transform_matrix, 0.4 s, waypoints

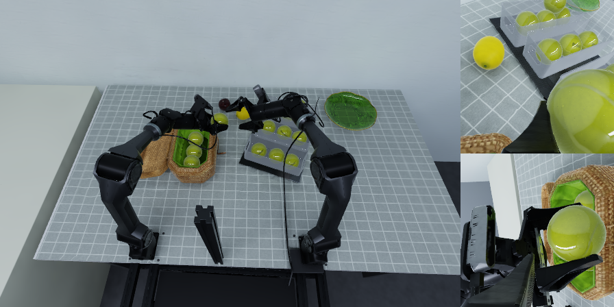R 406 -17 243, 16 84 -51, -11 -50 -86, 91. L 417 44 197, 37 -77 -52, -78 -56 28, 61. Camera -166 -21 934, 52 2 -86, 3 -100 -1
right matrix: 0.981 -0.114 0.160 0.406 -0.196 -0.501 0.843 -0.017 -0.016 -0.858 -0.514 0.243; gripper: 0.091
left matrix: 0.505 -0.779 0.371 0.417 -0.304 -0.563 -0.768 0.044 0.807 0.275 -0.522 0.197; gripper: 0.061

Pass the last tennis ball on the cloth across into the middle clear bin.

right matrix: 0.981 -0.112 0.160 0.420 -0.194 -0.502 0.843 0.048 -0.014 -0.858 -0.514 0.204; gripper: 0.092
left matrix: 0.507 -0.776 0.375 0.418 -0.299 -0.567 -0.768 0.045 0.808 0.277 -0.519 0.199; gripper: 0.030
